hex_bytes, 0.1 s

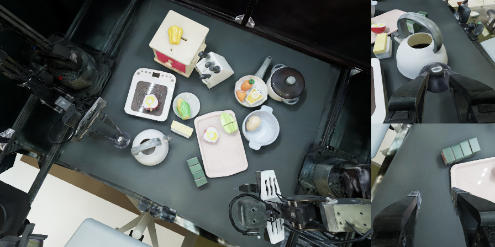R 146 561 -116, -54 84 -5, -8 1 100, 41. L -218 639 58, 79 32 -53, -56 1 -83, 19. Camera 721, 0 99 16, 100 0 0

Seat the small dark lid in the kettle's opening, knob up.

8028007FC8008008005FB82E7D18057A77F981EC4B
